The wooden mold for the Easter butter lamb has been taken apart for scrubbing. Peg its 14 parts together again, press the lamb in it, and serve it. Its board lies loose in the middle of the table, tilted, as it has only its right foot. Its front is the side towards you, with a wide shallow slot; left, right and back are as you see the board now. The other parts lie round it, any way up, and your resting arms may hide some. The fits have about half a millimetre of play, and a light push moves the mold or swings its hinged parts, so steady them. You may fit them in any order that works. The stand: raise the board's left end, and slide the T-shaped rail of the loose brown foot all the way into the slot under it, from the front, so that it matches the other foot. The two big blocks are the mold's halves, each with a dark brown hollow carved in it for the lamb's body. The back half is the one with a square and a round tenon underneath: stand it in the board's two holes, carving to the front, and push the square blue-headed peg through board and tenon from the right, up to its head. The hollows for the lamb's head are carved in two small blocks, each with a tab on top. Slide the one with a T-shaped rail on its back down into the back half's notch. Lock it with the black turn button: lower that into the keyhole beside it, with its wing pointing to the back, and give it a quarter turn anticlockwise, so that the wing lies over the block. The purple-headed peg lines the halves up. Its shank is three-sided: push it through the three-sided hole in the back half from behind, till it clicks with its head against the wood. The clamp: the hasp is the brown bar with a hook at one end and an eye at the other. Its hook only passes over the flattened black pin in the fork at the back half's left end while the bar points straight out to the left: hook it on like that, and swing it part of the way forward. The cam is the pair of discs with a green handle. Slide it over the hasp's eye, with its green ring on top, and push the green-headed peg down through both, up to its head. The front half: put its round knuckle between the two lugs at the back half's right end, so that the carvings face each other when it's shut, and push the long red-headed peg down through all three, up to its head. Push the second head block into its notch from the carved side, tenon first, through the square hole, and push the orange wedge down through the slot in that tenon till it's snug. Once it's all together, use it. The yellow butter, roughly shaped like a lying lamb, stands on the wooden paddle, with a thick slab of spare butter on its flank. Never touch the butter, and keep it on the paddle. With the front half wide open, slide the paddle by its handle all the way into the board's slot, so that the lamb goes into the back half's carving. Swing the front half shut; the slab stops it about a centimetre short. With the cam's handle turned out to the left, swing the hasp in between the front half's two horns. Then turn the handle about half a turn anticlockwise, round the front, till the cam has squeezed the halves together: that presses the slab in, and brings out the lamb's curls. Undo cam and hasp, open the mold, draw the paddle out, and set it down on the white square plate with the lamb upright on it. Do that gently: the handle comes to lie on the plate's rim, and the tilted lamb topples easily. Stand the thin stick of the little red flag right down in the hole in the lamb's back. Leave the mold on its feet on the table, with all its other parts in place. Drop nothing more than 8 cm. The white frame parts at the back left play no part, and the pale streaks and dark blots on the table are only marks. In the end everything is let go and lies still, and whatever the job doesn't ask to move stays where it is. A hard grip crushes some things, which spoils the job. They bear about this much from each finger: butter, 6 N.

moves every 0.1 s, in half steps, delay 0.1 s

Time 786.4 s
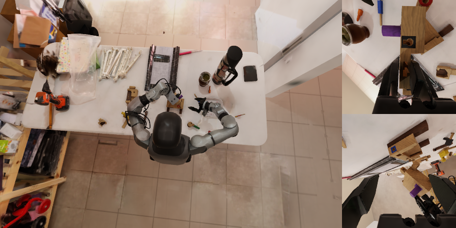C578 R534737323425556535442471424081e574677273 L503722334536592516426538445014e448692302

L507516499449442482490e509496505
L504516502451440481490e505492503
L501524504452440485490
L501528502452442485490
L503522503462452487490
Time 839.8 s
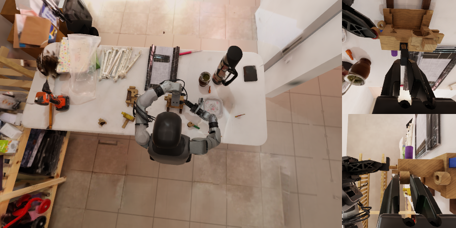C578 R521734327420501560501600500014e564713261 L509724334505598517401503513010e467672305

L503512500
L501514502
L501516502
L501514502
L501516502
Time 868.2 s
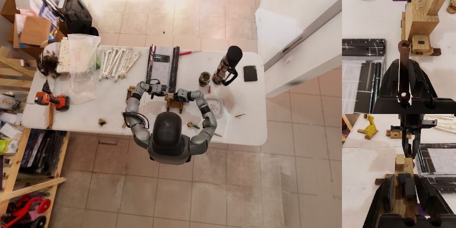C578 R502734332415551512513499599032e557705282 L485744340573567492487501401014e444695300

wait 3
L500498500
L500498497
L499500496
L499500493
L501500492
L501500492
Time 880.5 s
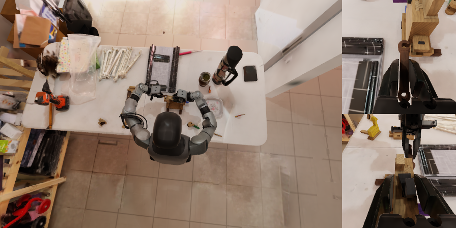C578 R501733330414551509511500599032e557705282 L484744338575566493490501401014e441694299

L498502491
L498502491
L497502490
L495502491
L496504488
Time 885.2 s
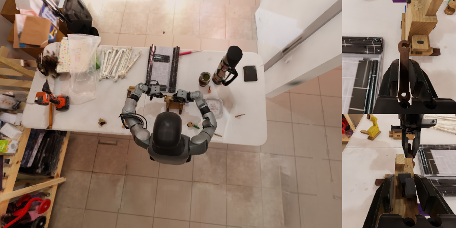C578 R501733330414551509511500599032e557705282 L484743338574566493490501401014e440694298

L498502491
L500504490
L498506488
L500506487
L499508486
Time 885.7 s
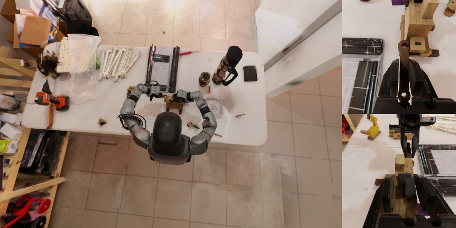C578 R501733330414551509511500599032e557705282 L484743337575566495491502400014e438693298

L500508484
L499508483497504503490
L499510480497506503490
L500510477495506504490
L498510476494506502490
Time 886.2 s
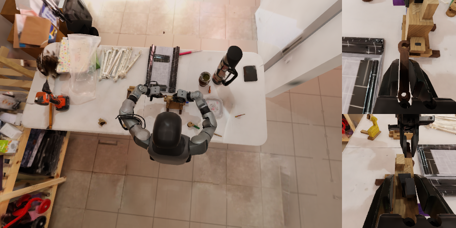C578 R501733330414551509511500599032e557705282 L484742337575566497493504400014e437692297

L498510476494508502490
L500500500500500500490
hold
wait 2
L501502502
L502502506
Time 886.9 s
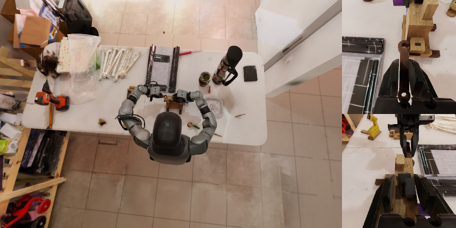C578 R501733330414551509510500599032e557705282 L484742337575566498494504400014e437692297

L501506507496506501490
L499510508496510501490
L498506510498506501490
L493504508
L496502501
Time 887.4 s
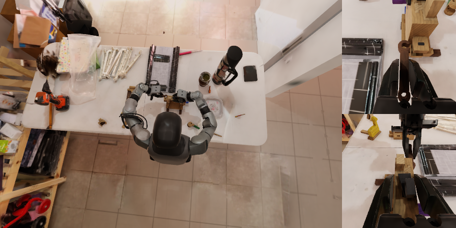C578 R501734330414551509511500599032e557705282 L484743338574566492489501401014e441694299

hold
hold
hold
L499506498
L500510497
L502506499
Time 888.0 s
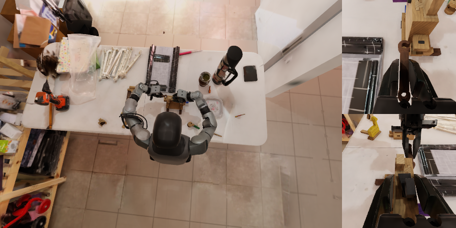C578 R501734330414551509511500599032e557705282 L484744338574567492489501401014e441694299

hold
hold
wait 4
L499502498500498500490
hold
L499500496
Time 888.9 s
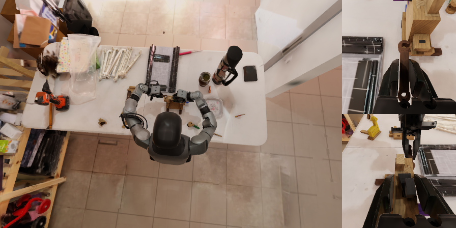C578 R501734330414551509511500599032e557705282 L484744338574566493490501401014e441694299

L501500494
L499500493
L499502493
L497500493
L495500491
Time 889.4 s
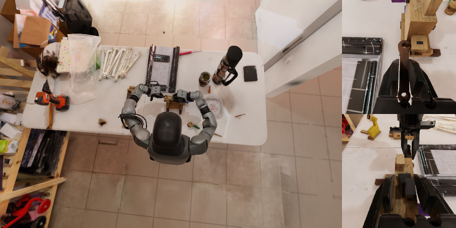C578 R501734330414551509511500599032e557705282 L484744337575566493490501400014e440694298

L495502491
L498502491
L497500490
L496500488
L497500490
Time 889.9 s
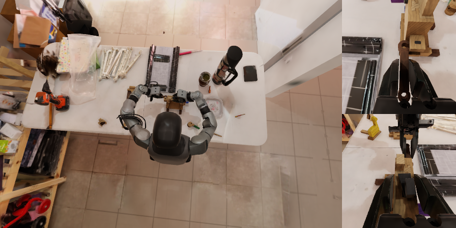C578 R501733330414551509510500599032e557705282 L484744336575566495492502400014e438693297

L498500488
L499500486
L499502483
L498502481
L498502481
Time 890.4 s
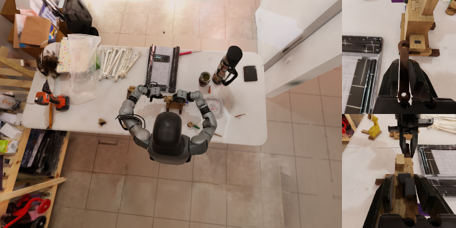C578 R501733329414551509510500600032e557705282 L483743336575566497493503400014e437692296

L499502480496506501490
R500500500 L500500500500500500490
hold
hold
hold
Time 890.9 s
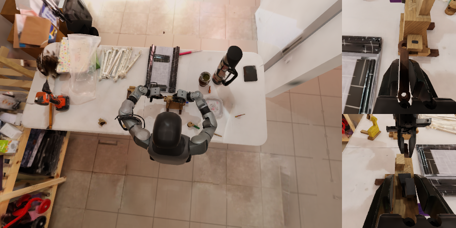C578 R501733330414551510511500599032e557705282 L483743335575566497493503400014e436692296

hold
L500498500499504498490
L501498502497508500490
L502498499497506500490
R500500500 L500496497
R498500501 L499496493
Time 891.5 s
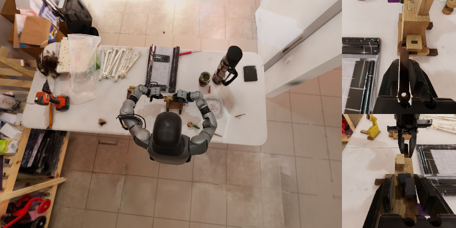C578 R501733330414551510511500599032e557705282 L484744335575566493490502401014e438692297

R500500503 L501498492
R499500506 L500498490
R498500504 L500498490
R499500506 L500500490
R498500507 L500500487
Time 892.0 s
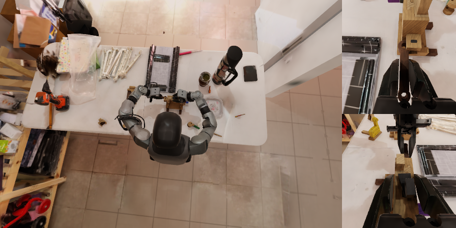C578 R501733330414550509510500600032e557705282 L483743335575566495492502400014e436692296

R499500508 L500500484
R499500508 L501500482
R500500510 L501500479497506500490
R500502510 L501500479497506500490
R500500510 L502500477497506500490
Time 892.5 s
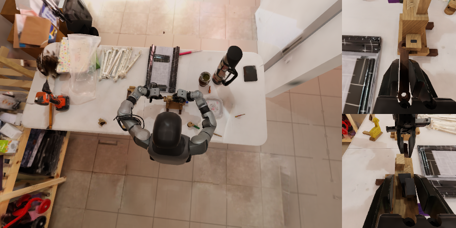C578 R501733330414550507509501600032e556705283 L483743334575567497493504400014e435691295

R502500512 L504502476494508499490
R502500512 L504502476494508499490
R503500510 L504502476494510499490
R503500510 L504502473494510499490
R503502510 L503502475494508499490
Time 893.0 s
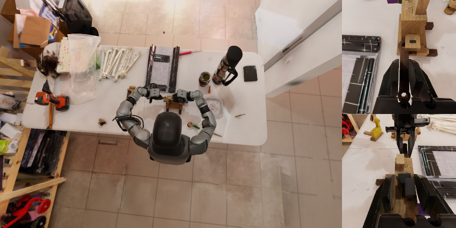C578 R501733329414550506508501600032e556705283 L483743334574567498494504400014e434690295

R503502513 L501502473494508499490
R504502517 L503502472494510499490
R505502516 L503502472494510499490
R505502516503506497490 L504502473494510499490
R504502515503506497490 L505502478494510499490
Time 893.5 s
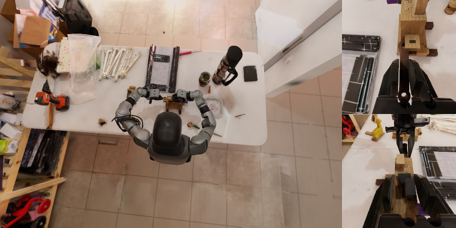C578 R500733329413550505506502600032e556705283 L482743333574567500495505400014e433690294

R504502512503506497490 L506502482494512499490
R505502509505506496490 L506504485494512499490
R505500509505508496490 L506502485494510499490
R506502508503508497490 L506502488494508499490
R507502505503506497490 L505502491494508499490
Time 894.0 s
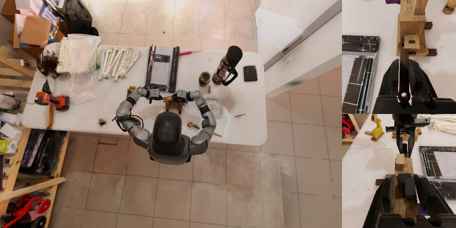C578 R500733329413550505507501600032e556705283 L482743333574567498494504400013e434690294

R505500503 L503502495496506498490
R504500502
hold
hold
hold
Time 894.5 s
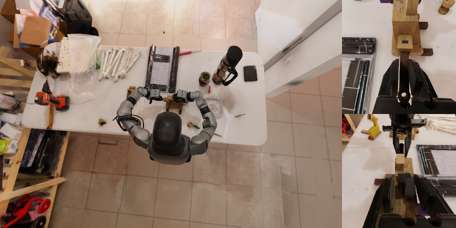C578 R501733330414551509510500599032e557705282 L483743332574566493490502401014e434691295

L500498497500488500490
L501498494500476500490
L502500490500460500490
L504500489499452498490
L503500487499448498490
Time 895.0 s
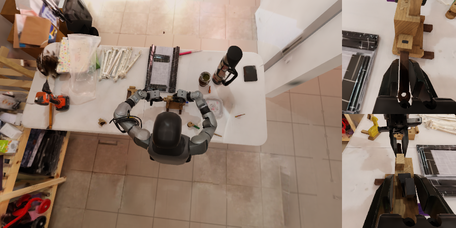C578 R501733330414551509510499599032e557705282 L483743331575566506506502400014e430688292

L503500487499446498490
L506500488500446500490
L506500488498444501490
L508500488498446501490
L508500488500446500490
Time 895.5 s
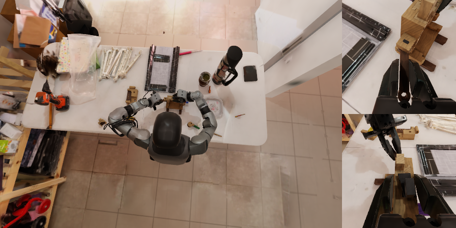C578 R501733330414551509510499599032e557705282 L484743329566566536547502412014e425685286

L507498489500456500490
L505498491500464500490
L502498493500480500490
L502498496500492500490
hold
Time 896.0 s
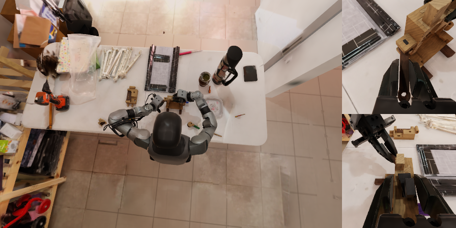C578 R501733330414551509510500599032e557705282 L484743327553566552569501428014e425687285

hold
hold
R498500501498500501514 L500500497503500500514
R498500501498500501513 L500500497503502500513
R498500501500500500509 L502500499500502500510
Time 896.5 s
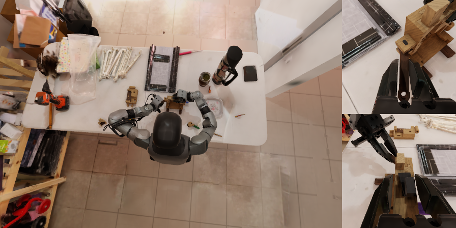C578 R501734330415551509511500599039e557705282 L484743327553566553570501429020e425687285

hold
R497498500
hold
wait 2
L488486489
L477472478
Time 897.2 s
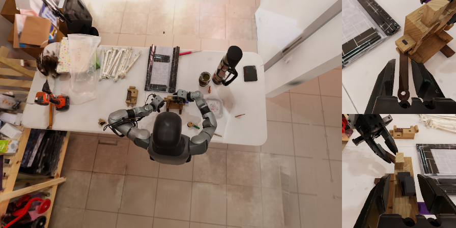C578 R501734330415551509511500599044e557705282 L484743327553567553570501428025e424686284

L474464467
L479464465
L491478476
L501492486
L505500493
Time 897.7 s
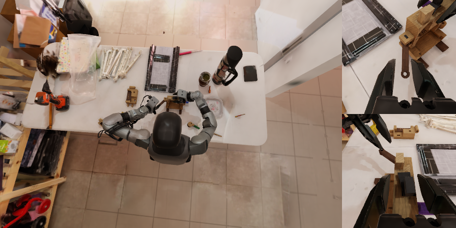C578 R501734330415551509510499599044e557705282 L478737323552566554570503429025e421680278

L503502495
L502502496
L502502496
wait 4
R519488498
R537478495
R561464487499500496500
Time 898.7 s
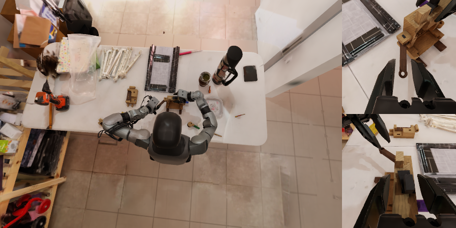C578 R503733330415552509510499599044e559704281 L479737322553566553569502428025e421680278

R576460480497502490500
R586468451492504471489
R589476425489506455489
R580498399484510449494
R566514387483512450500
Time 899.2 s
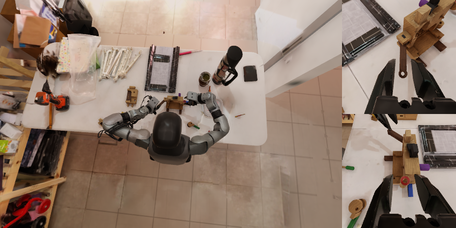C578 R523727320430571509513500599034e571695273 L479737322553566553569502428025e421680278

R555534383482522453500
R550544387485530456500
R554562395490540456500e517486432
R560570405495546455500e508508440
R555564425499538460500
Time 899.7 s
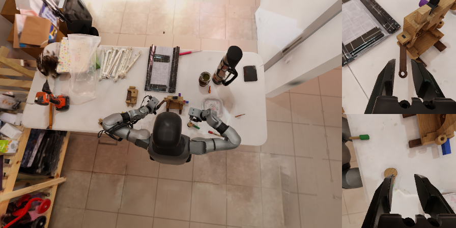C578 R536738294461592509534505594033e579686257 L479737322553566553569502428025e421680278

R546554437498528466500
R529534463498516478500
R518516481497508490500
R511508488496504495500
R508506488
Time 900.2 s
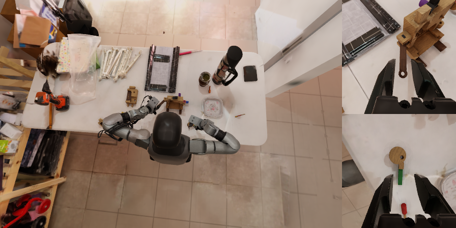C578 R542746286479597515548497588033e579689251 L479737322553566553569502428025e421680278

R507506489
R507506492
R505504496
R505504496
R505502496
R503502497
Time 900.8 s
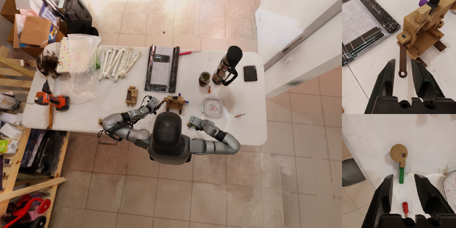C578 R542746285480597514548498587033e579689251 L479737322553566553569502428025e421680278

hold
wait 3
R493518503
R487536506500502503500
R488550507
R492554506
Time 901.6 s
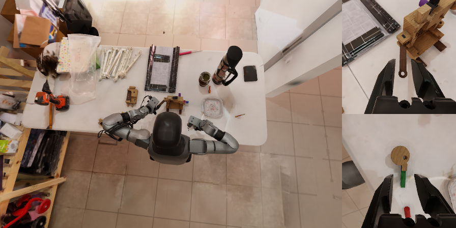C578 R541750285478597513549500587033e578692251 L479737322553566553569502428025e421680278

R493544508
R497534505
R497520503
R498510504
R498504504
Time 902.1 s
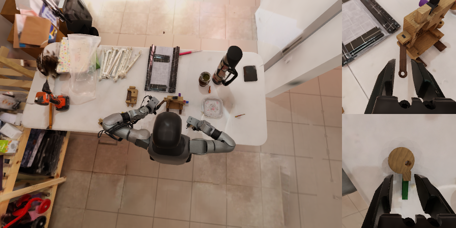C578 R539758285479597512550500587033e576697253 L479737322553566553569502428025e421680278

R498500504
R498498504502498499467
R498498504500498500467
R498500501500498500482
R498500501501500502490
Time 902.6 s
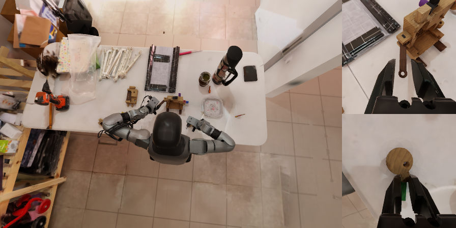C578 R539759286479597513550499587011e576697253 L479737322553566553569502428025e421680278

R498500501501500502490
R500500500500500500490
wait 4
R500460500
R503422500
R471406515499506524490
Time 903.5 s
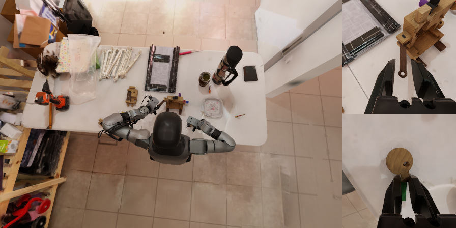C578 R540755286480597513550498587011e576697253 L479737322553566553569502428025e421680278

R442412534498512545490
R425418550500518564490
R427422556500522570490e495516507
R432420563501524574490e493520503
R437416562500524577490
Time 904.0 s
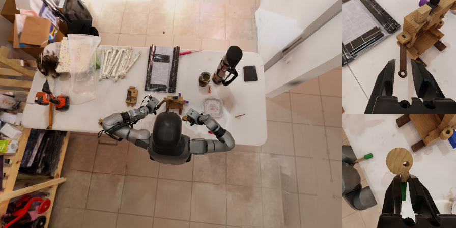C578 R529739293451586516555516582011e576697254 L479737322553566553569502428025e421680278

R445412565503524577490
R454410563503522577490
R462408561503520577490
R468404559505518579490
R478400552506516577490 L522464511504502479507
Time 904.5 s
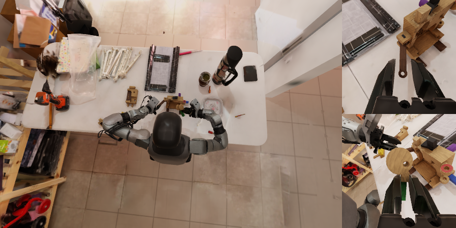C578 R516722307416546528550548572011e571706256 L479737322553566553569502428025e421680278

R482396545507514579490 L540428521506504459507
R494390533510508579490 L547406523505504437500
R500384523513504580490 L544400523501502425500
R509394511515500570490e459530513 L537416504494506417500
R511404501516498561490e460526511 L532428489492510417500
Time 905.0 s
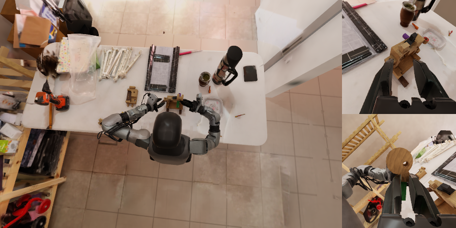C578 R512701316408491538522567571011e563715258 L487725323573546550564479426031e420679276

R510440497511498535490 L534430472493514418500
R506466495507498515490 L537428463496518419500
R502482496505498506490 L540420457497520420500
R499486496504496505490 L540416454497520420500
R499486496504496505490 L535426461497516433500e515562509
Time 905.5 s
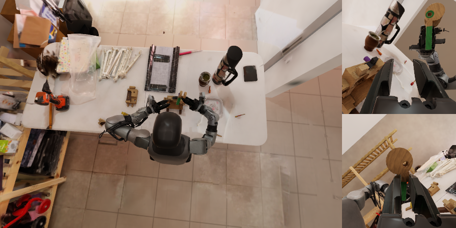C578 R514690317413467537506566575011e558719259 L498707315593489536523441423031e421688279

R499488496 L532436466496514444500e517562505
R499490496 L517452486502508468500
R499494496 L506468495506504485500
R499496498 L500488500
L500492500
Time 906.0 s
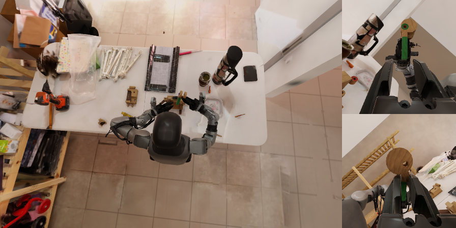C578 R514689316413464535504565576011e558719259 L503699310588463530498435424031e424697280

L500494500
L500494500
L500496500
hold
hold
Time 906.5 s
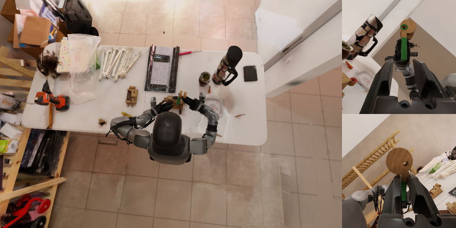C578 R514689316413464535504565576011e558719259 L503698310588462529498436424031e424697280

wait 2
L517490505497500500500
L533482509
L544478513
L547480516
L538484515
L530490514e519522511
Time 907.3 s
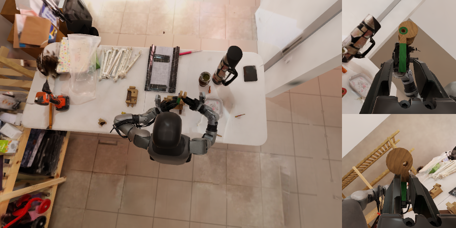C578 R514689316413464535504565576011e558719259 L510694312587461530496434425031e428699284

L516496510e510520500
L508496507
L503496503
hold
L501500502501498502468
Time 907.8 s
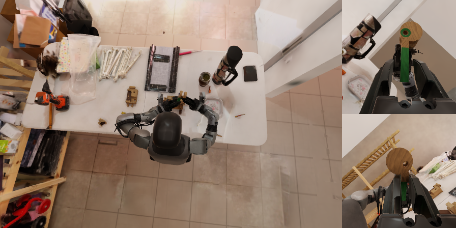C578 R514689316413464535504565576011e558719259 L514693314588462530497434425031e430702285

L503500500500498500468
L500500500500498500482
L500500500500500500489
L500500500500500500489
L500500500500500500489
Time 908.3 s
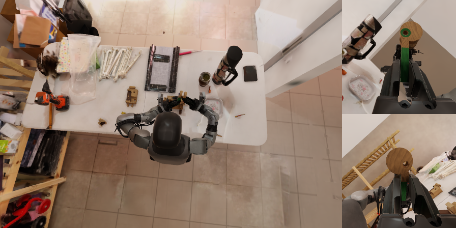C578 R514689316413464535504565576011e558718259 L514693314587462531498434425011e430702285

hold
hold
hold
hold
R500500500500500500514
R500500500500500500513
R500500500500500500510
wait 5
R521510491
R542520482
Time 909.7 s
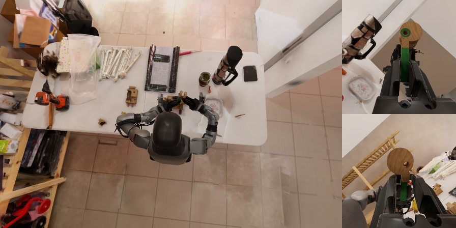C578 R514689316413464534503565576023e558718259 L514693314587463531498434425011e430702285

R556526480 L479482515499494498490
R557524485 L457466530498490494490
R517526489513496484513 L447454530498488494490
R480534491523488468513 L446450523498490494490e471494454
R450546479536474458507 L468466511e480514460
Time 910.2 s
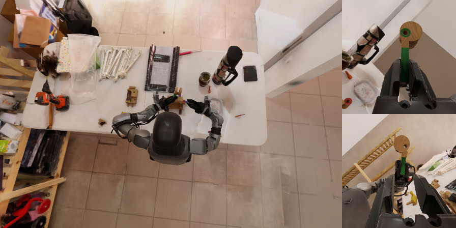C578 R521694312411467530504562579032e562716255 L507688318585462537502433426011e426698283

R440556467543464455500 L485474504
R442562454547454457500 L500478500507502499490
R450566448545450461500 L501494502
R463572445544446462500
R470576444542444463500 Le504516492
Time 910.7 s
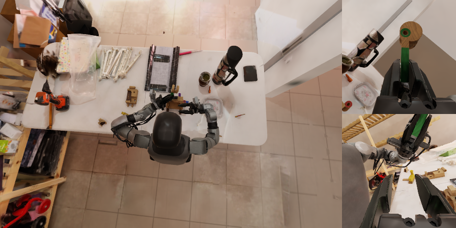C578 R509703304401488496492535593035e563715261 L504684319584460537502434425011e424699279

R476584458545448461500e510472538 Le504520489
R479590468548454458500
R481592474551454461500
R484590477551452464500
R491588476550448467500
